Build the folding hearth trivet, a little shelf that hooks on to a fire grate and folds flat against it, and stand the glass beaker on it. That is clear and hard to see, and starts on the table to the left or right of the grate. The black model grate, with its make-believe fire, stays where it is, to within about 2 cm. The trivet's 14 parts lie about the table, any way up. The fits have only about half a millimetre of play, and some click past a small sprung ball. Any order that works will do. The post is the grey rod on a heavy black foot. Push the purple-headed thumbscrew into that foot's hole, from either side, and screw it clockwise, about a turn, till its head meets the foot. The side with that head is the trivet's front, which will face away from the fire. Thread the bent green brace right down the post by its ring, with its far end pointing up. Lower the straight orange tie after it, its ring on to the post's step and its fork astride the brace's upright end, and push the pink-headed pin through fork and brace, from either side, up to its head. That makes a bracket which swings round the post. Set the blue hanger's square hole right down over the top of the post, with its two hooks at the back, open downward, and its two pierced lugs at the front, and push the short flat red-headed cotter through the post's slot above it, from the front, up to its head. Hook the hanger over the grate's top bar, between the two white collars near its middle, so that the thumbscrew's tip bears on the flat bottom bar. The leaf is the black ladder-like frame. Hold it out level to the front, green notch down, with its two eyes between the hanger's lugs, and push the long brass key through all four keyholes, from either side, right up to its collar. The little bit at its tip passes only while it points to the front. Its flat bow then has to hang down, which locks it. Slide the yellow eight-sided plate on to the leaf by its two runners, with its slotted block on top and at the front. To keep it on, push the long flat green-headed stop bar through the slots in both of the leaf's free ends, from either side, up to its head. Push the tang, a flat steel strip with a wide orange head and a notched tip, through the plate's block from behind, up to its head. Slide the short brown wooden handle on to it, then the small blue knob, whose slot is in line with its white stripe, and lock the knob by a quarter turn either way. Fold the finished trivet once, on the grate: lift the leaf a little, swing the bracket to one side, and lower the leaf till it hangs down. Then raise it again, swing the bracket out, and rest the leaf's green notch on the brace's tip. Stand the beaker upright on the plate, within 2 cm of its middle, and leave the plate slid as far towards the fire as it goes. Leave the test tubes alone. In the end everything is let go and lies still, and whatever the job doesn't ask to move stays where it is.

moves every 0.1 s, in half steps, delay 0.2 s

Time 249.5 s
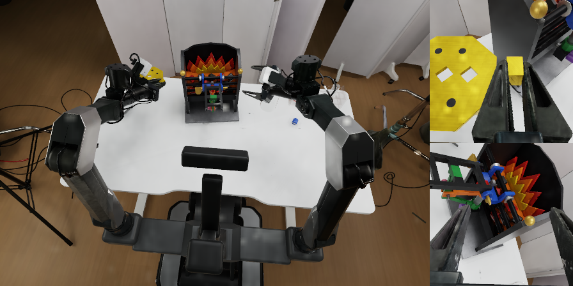C560 R530645393420527553532445577075 L460662405558538572578499437014

L549468441504522500490
L533472461504516500490
L533476461504516498490
L540476452502518498490
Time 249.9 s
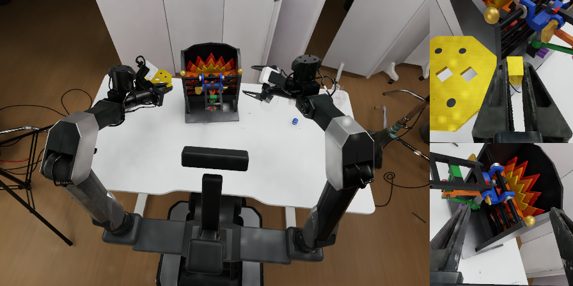C560 R530645393420527553532445577075 L467659397566538565571499429014

L549470439504524500490
L534476457504516500490
L534476459504518498490
L542478450504522498490
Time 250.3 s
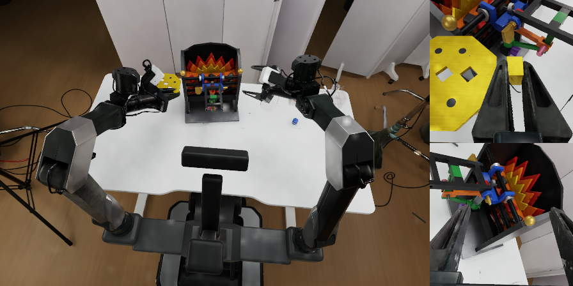C560 R530645393420527553532445577075 L474656388573538556561498421014

L549476441504526498490
L531480461504516498490
L533484463504518498490
L542486452504526498490
